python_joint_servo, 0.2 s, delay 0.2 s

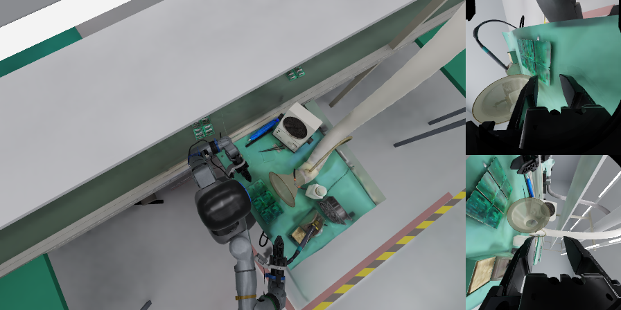R joints 83 -80 -36 -17 -59 -34 -69, 123 -208 192, 62 77 -12, 2 14 99, 47. L joints -5 43 -3 -7 53 -77 -32, 161 60 38, 4 -82 -56, -4 56 -83, 35. Camera 43 7 1073, 11 18 -98, 85 -52 0
right.servo_j([1.457, -1.399, -0.631, -0.303, -1.025, -0.588, -1.212])
right.gripper.move(0.047)
left.servo_j([-0.087, 0.750, -0.056, -0.118, 0.925, -1.338, -0.562])
left.gripper.move(0.035)

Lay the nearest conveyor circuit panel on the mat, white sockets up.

left.servo_j([-0.077, 0.851, -0.044, -0.128, 0.813, -1.329, -0.538])
left.gripper.move(0.036)
